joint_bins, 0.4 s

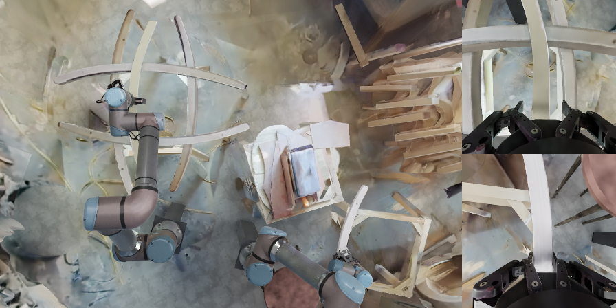R joints -6 -56 126 -160 -91 -104, 83 -709 402, 0 0 -100, -15 99 0, 44. L joints 107 -55 92 -127 -90 6, 592 548 531, 1 0 -100, -20 98 0, 87. Camera 587 156 2285, -7 -7 -100, 26 -96 5

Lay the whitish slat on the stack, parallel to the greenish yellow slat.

128 101 128 156 128 128 12 128 112 113 159 128 128 255
